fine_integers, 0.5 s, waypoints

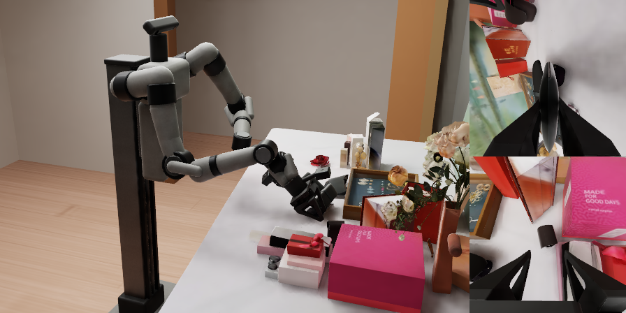R 653 -176 107, 70 9 -71, 13 -99 1, 59. L 527 24 88, 79 -9 -60, -60 7 -80, 24. Base. Camera 976 -1626 818, -36 87 -34, 92 38 0
65345,-17611,10668,-28595,-1934,-11752,5944,52706,2407,8766,-15834,17803,-8829,2449,0,0,0

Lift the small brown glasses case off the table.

65340,-17602,10666,-28593,-1932,-11752,6038,43809,-2651,8196,-14142,18578,-10283,1815,0,-6,7
